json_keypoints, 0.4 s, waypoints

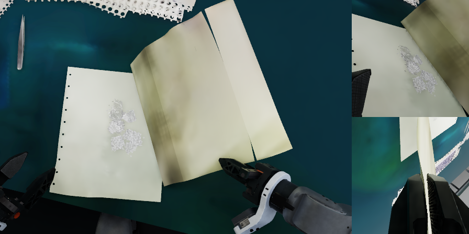R 190 -114 146, 48 61 -62, 2 70 71, 3. L 191 217 138, 78 -56 -27, -36 -77 53, 81. Camera 161 5 695, 20 -6 -98, -1 -100 6
{"right": {"points": [132.0, -187.6, 221.3, 189.9, -122.2, 138.1, 190.5, -106.0, 154.4]}, "left": {"points": [97.7, 284.5, 171.2, 173.1, 178.7, 164.9, 209.6, 255.8, 111.6]}}

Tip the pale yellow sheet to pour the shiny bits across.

{"right": {"points": [115.0, -214.4, 203.8, 175.5, -144.1, 126.9, 176.9, -131.4, 142.3]}, "left": {"points": [98.1, 284.5, 171.4, 173.2, 178.1, 165.4, 210.2, 255.9, 111.3]}}
